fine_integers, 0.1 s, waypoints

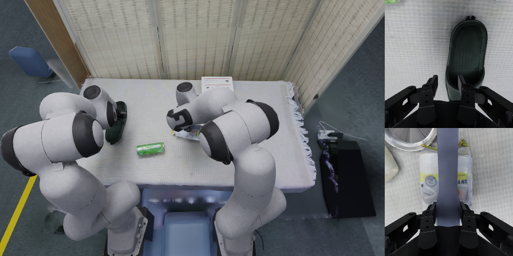R 485 -30 75, -1 -6 -100, -98 21 0, 36. L 498 354 126, 24 1 -97, -4 100 0, 36. Camera -130 -46 1131, 50 0 -87, 1 -100 1
48475,-3028,7473,19456,-24025,607,3611,49793,35421,12562,-587,28990,31,3579

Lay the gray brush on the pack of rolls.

48299,-3081,7592,19456,-24000,614,5595,49786,35423,12576,-595,28963,92,3561
